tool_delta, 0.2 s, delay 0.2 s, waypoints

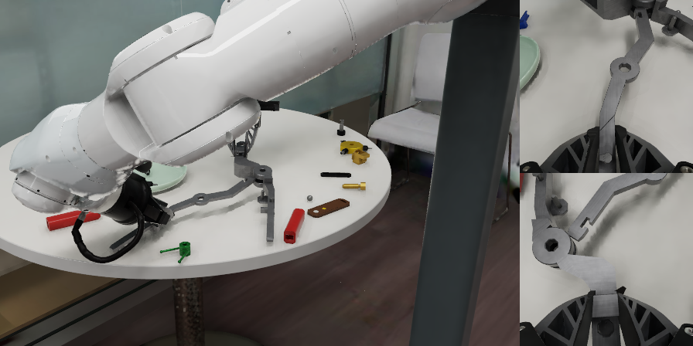R -36 387 1013, -2 97 -26, -99 0 10, 23. L -162 435 841, 43 60 68, 79 11 -60, 12. Camera 465, 0 39 92, 100 0 0

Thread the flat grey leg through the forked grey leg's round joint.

R502501499500501500477 L505503508498500500488
